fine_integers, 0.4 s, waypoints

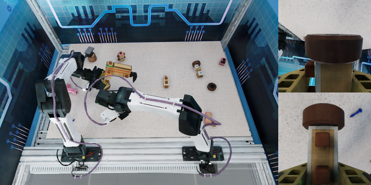R 193 103 139, 33 12 -94, 74 59 33, 31. L 343 175 158, -4 -84 -55, 99 6 -15, 42. Camera -165 -2 933, 49 1 -87, -1 -100 -2
19345,10257,13941,12725,25734,3769,3116,34292,17481,15780,15330,17689,-9906,4212

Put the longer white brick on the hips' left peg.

20896,4504,19450,8658,23487,2411,1800,33090,15531,15882,15986,17279,-10238,2932
